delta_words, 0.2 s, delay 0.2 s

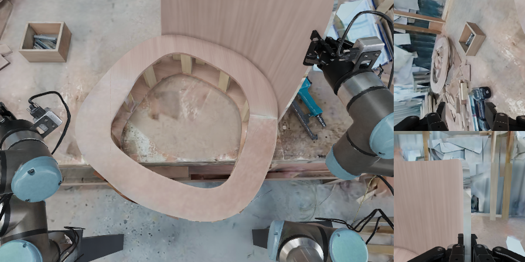R 300 492 424, -14 30 94, 99 -1 15, 10. L -457 604 261, -63 49 61, 35 87 -34, 59. Camera 999, 2 94 35, 100 -2 0

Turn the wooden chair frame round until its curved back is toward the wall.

R left 5 up 8 away 1 tipaway 1 ccw 1 close 10 L right 0 tipaway 0 open 1
